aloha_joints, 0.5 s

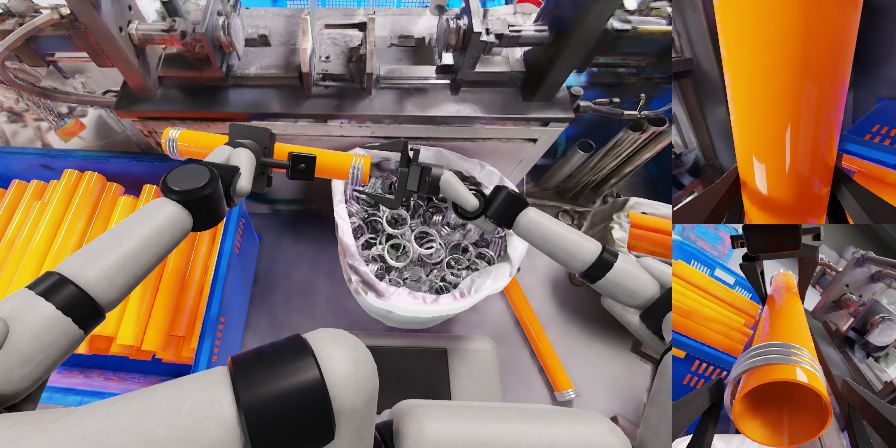R joints -29 38 -50 -113 11 -17 -24, 419 122 595, 16 99 1, 83 -14 54, 72. L joints -37 107 -35 -140 5 16 -31, 446 298 597, 61 -8 -79, -78 12 -61, 45. Camera 80 140 1131, 40 4 -92, 3 -100 -3
[-0.648, 1.859, -0.615, -2.440, 0.082, 0.285, -0.542, 0.50, -0.504, 0.659, -0.877, -1.965, 0.196, -0.301, -0.414, 0.80]

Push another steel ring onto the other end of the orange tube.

[-0.650, 1.841, -0.607, -2.440, 0.085, 0.308, -0.539, 0.00, -0.499, 0.750, -0.866, -1.992, 0.231, -0.359, -0.424, 0.85]
